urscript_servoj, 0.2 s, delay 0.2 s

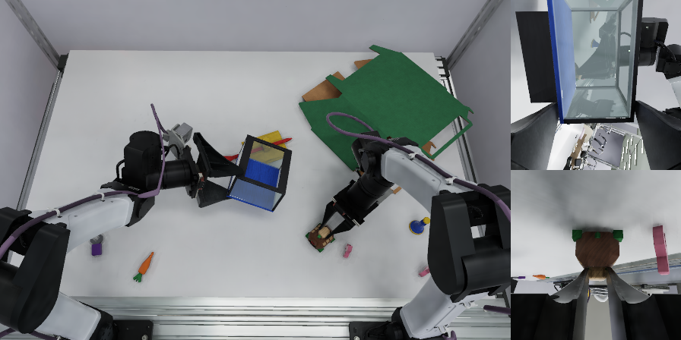R joints 10 106 64 -60 -22 57, 230 -175 49, -26 33 -91, -77 -64 -1, 20. L joints -19 96 41 25 47 -73, 303 44 137, 31 -89 -34, 22 -29 93, 77. Camera 1 -7 860, 42 0 -91, 1 -100 0
servoj([0.1731, 1.8510, 1.1091, -1.0421, -0.3794, 0.9872]) # right
rq_move(198) # right
servoj([-0.3389, 1.6776, 0.7227, 0.4321, 0.8169, -1.2747]) # left
rq_move(37) # left

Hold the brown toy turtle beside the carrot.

rq_move(255) # right
servoj([-0.3613, 2.0384, 0.7499, 1.1504, 1.1340, -1.4445]) # left
rq_move(154) # left
